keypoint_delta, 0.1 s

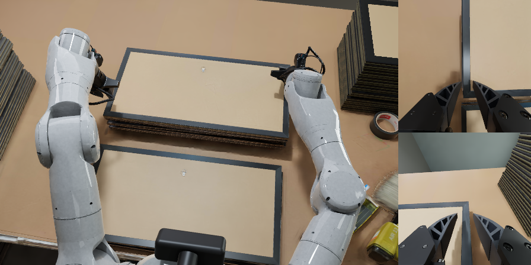R 308 942 845, 8 60 80, 99 7 -15, 34. L -304 936 747, 10 97 23, 99 -7 -16, 34. Camera 1098, 0 84 54, 100 0 0

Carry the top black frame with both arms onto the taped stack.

R508473475495499502504500500 L485475478504500499495500500
